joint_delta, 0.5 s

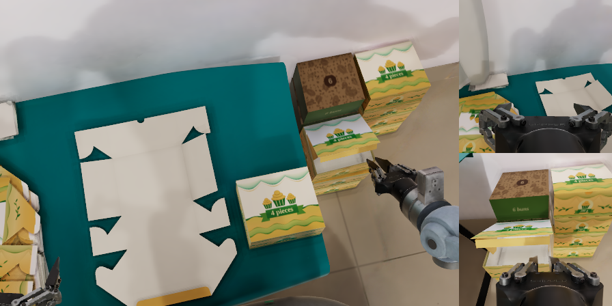R joints -55 36 -28 82 69 9 19, 415 -332 246, 71 8 -70, 3 -100 -9, 19. L joints 108 -79 -73 -136 -17 33 42, 299 332 577, 79 -22 -57, -26 -97 0, 104. Camera 116 58 1401, 32 -7 -95, -21 -98 0

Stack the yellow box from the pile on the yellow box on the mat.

R551480512497567358467501
